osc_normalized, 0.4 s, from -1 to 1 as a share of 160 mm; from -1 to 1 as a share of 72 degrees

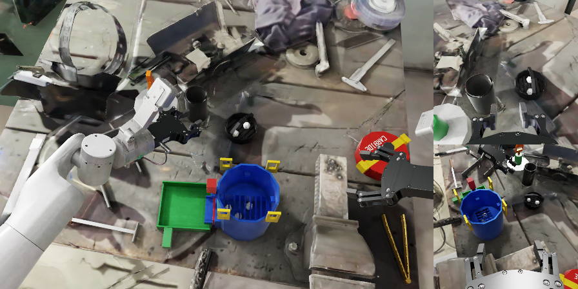R 466 -114 272, 25 78 -57, 95 -31 0, 71. L 614 222 120, 73 -50 -47, -57 -82 -1, 34. Camera 169 87 879, 46 7 -89, 16 -99 0

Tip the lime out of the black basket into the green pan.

[0.000, 0.000, 0.000, 0.000, 0.000, 0.000, -1.00, 0.044, -0.261, -0.055, -0.007, 0.000, -0.017, 0.09]
